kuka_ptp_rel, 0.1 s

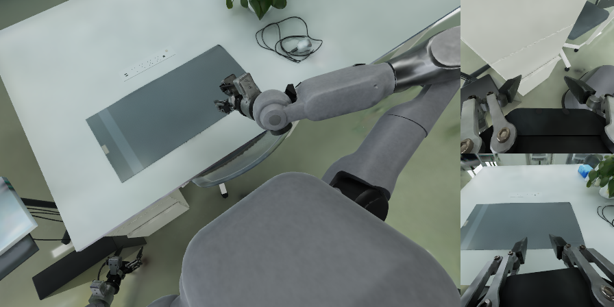R joints -108 -24 73 136 130 -11 56, 472 -196 217, 71 7 -70, 14 -99 4, 48. L joints 92 -53 -49 -76 -12 -8 56, 274 421 -185, 55 -50 -67, -63 -78 6, 87. Camera 96 19 915, 26 -17 -95, -56 -83 0

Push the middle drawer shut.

END
